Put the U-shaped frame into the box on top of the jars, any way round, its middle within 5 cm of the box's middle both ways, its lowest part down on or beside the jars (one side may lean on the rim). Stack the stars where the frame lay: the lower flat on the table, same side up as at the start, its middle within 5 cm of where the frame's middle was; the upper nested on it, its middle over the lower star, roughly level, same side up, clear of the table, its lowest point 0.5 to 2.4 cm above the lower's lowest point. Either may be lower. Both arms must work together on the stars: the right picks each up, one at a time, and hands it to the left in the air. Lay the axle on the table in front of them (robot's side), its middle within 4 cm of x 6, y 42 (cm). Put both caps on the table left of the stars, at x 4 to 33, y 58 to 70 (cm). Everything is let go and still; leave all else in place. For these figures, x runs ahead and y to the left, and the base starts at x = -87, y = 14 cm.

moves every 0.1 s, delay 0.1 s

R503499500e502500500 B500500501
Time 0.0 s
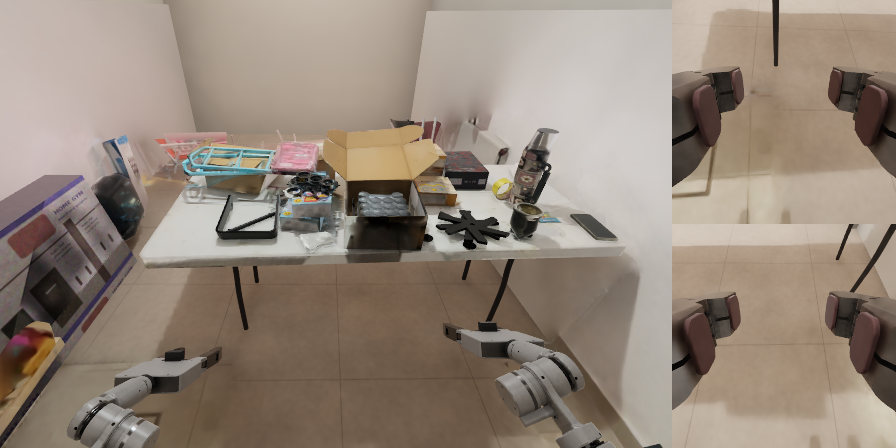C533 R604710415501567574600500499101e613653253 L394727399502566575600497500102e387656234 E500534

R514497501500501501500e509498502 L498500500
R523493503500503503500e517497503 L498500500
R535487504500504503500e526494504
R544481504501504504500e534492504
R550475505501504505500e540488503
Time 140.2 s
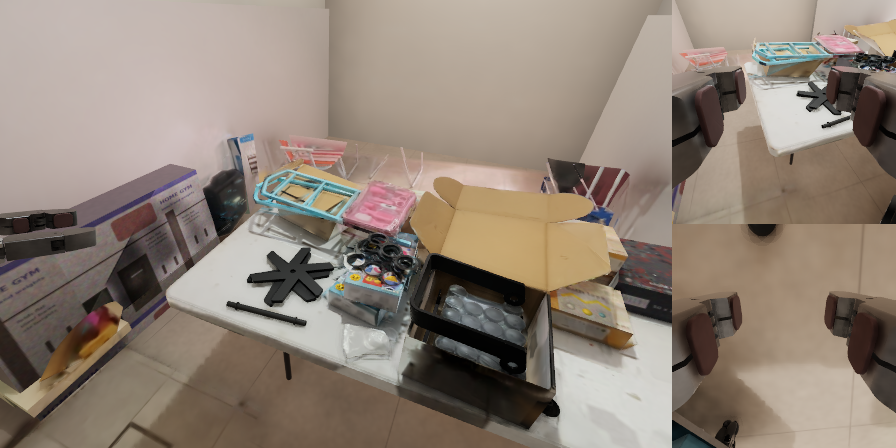C533 R623808260500600499582500443101e658632223 L370593385561529574577500436101e310559222 E500534

B508486523
B509486523
B509486523
B509485524
B509485524
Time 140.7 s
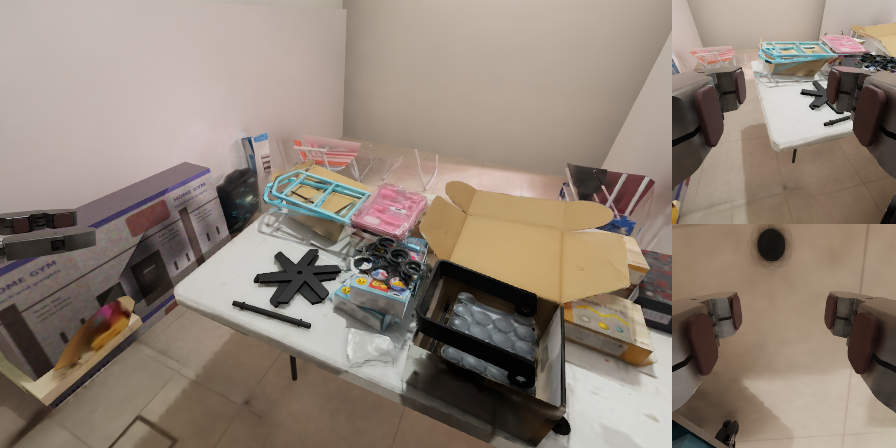C533 R620812257500600499581500442101e654636219 L369598386562529573576500435101e306563224 E500534

B509485524
B509486524
B509486524
B508486523
B508486523
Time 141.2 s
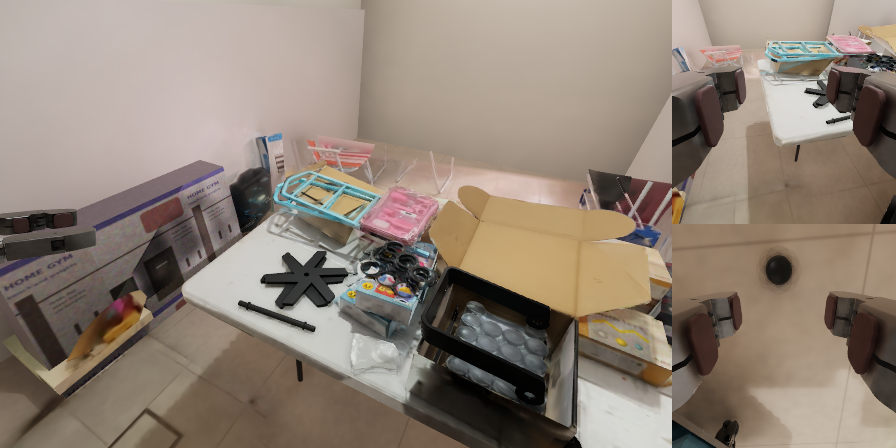C534 R623809257500600499582500443101e657633220 L370595382561529574577500436101e309560219 E500534

B506489518
B504492512
B502496508
hold
hold
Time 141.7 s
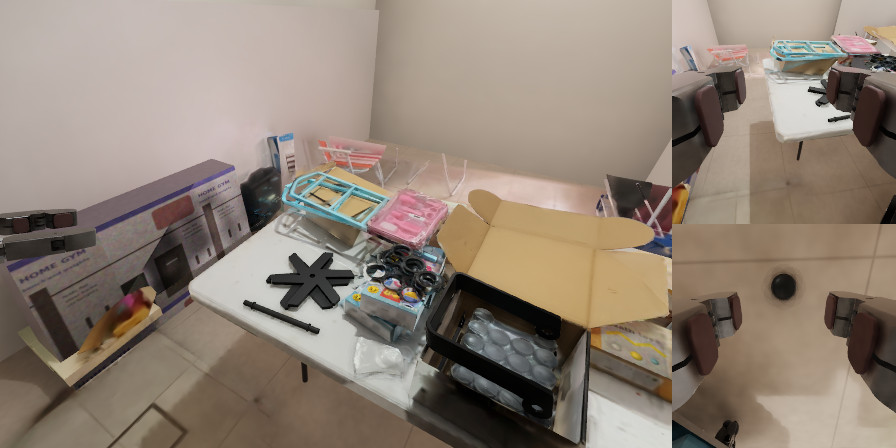C534 R622811258500600499582500442101e657634221 L371596385562529573577500436101e309562223 E500534

hold
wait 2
R500503500e498502501
R501510501e493506503
R504519502e486511505
R501526504499500501500e478516506
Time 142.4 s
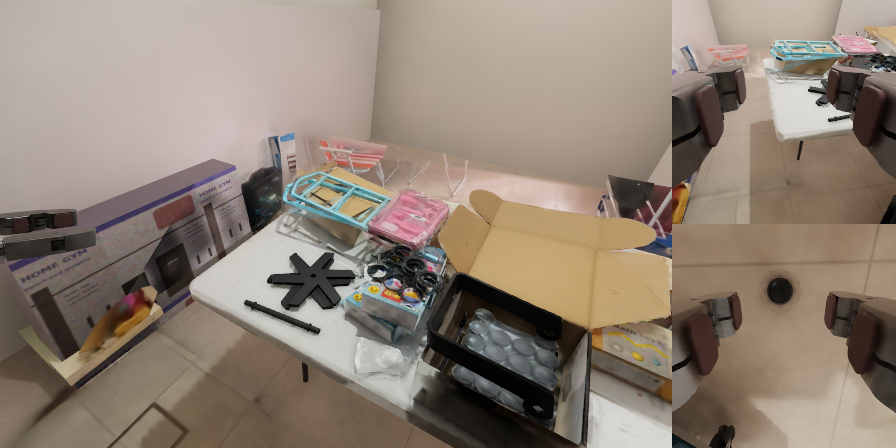C534 R625814257501600499582499442101e654636221 L371596385562529573576500436101e309562223 E500534

R503530504e473519508
R503531504e470519510
R503530502e468518511
R502527502e467517511
R499523502e469514510
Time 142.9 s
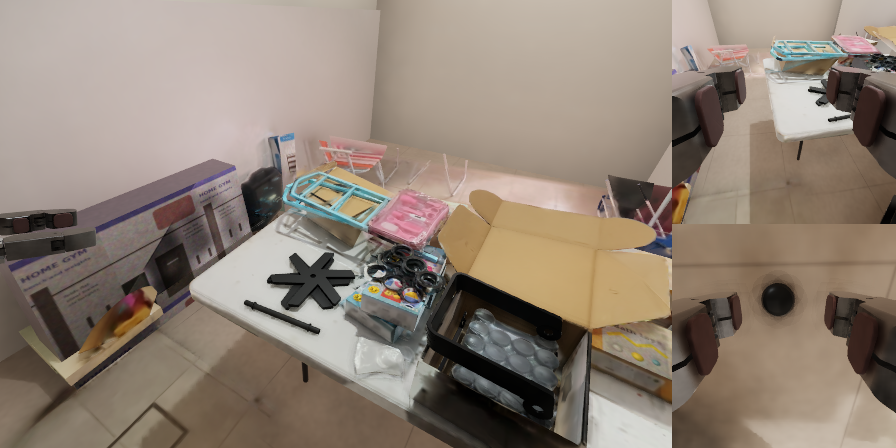C534 R626830259500600498582499443101e641645226 L371596385562529573576500436101e309562223 E500534

R499518502e473511509
R499512501501500499500e480508507
R498507501e489504504
R499503499e495502502
hold
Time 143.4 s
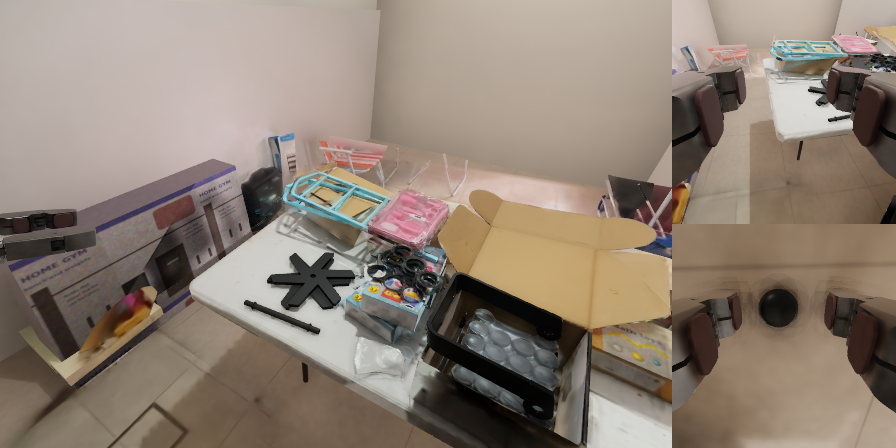C534 R626837259500600499582499442101e630650229 L371596385562529573576500436101e309562223 E500534

hold
hold
hold
R500501500500500500460
R499502500500500500460
R498503501500500500477
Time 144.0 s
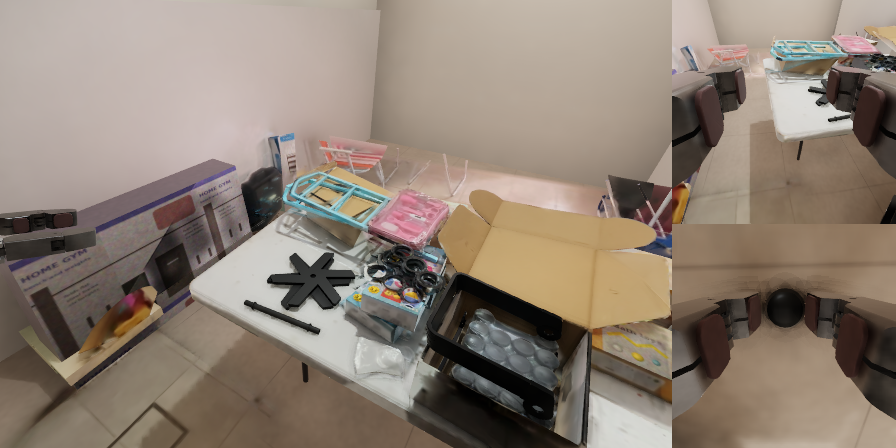C534 R626837259500600499582499443058e629650230 L371596385562529573576500436101e309562223 E500534

R499503501500500500483
R499502500500500500509
R499502500
R499503500
R499503501500500500506
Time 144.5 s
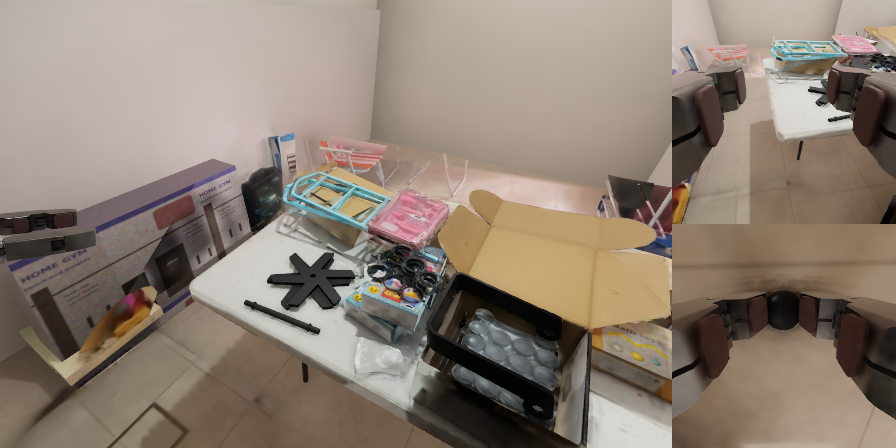C534 R625839259500600499582499442037e626651231 L371596385562529573576500436101e309562223 E500534

R499503501
R499503501
hold
R499501500
R500502500
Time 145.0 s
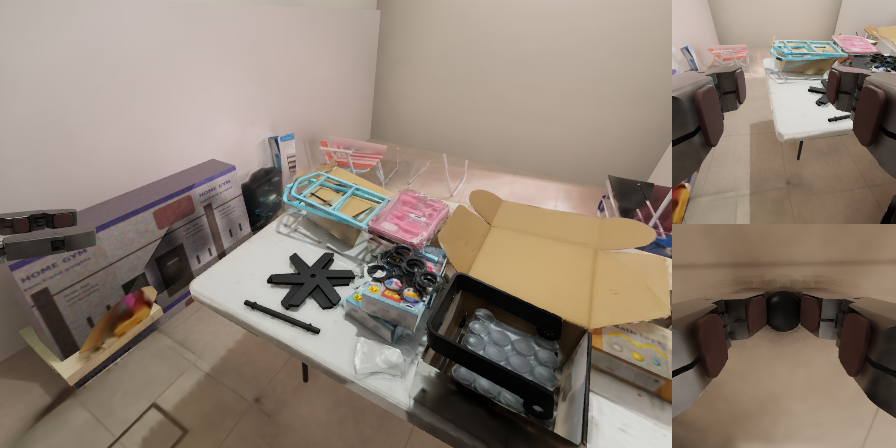C534 R625840260500600499582499442038e624651233 L371596385562529573576500436101e309562223 E500534

hold
R500501500
hold
R500501500
hold
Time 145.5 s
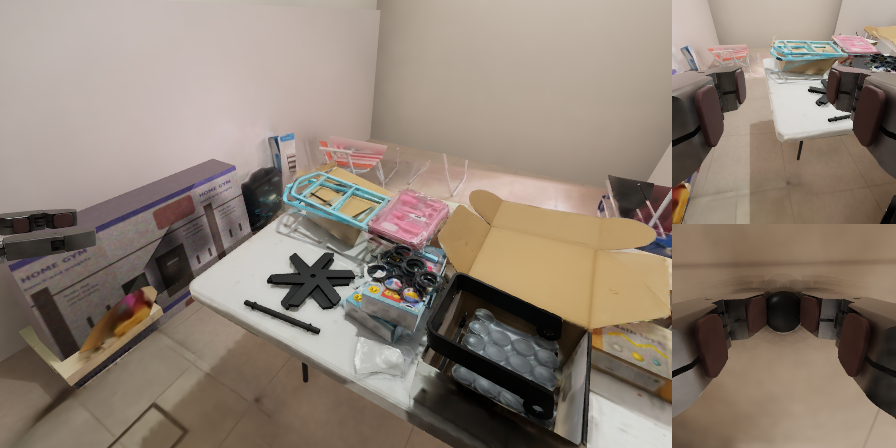C534 R625840260500600499582499442038e622652233 L371596385562529573576500436101e309562223 E500534

hold
R499498506
R500497502
Re495501504
Re492502506
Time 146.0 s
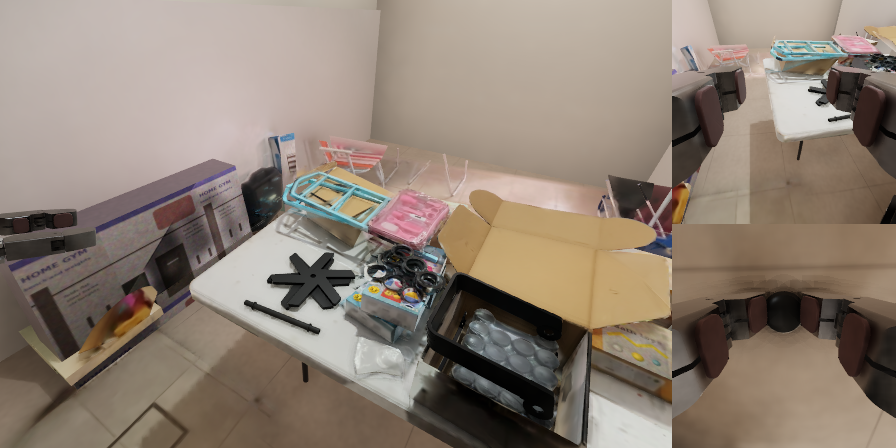C534 R624840262500600500582500443038e623652233 L371596385562529573576500436101e309562223 E500534

Re493501508
Re494501509
Re494501509
Re494501508
Re494501508
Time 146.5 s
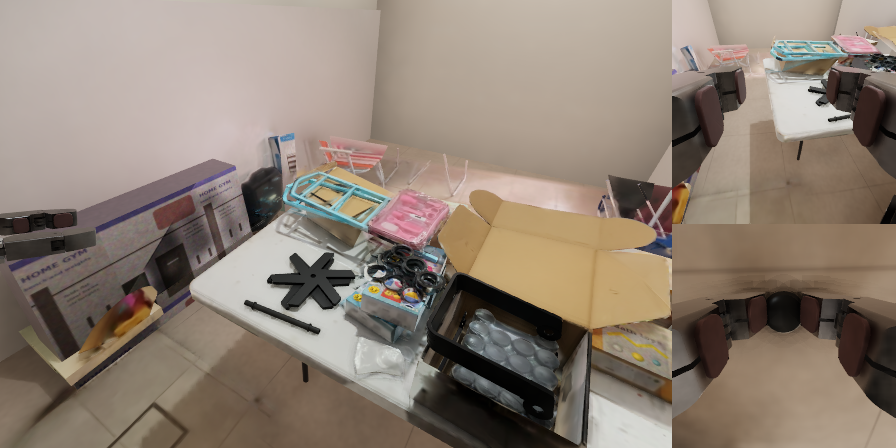C534 R624840261500600500582500443038e623652233 L371596385562529573576500436101e309562223 E500534

Re494501509
Re494501509
Re494501509
R500501501500500500493
R500501500500500500493
R500501501500500500507
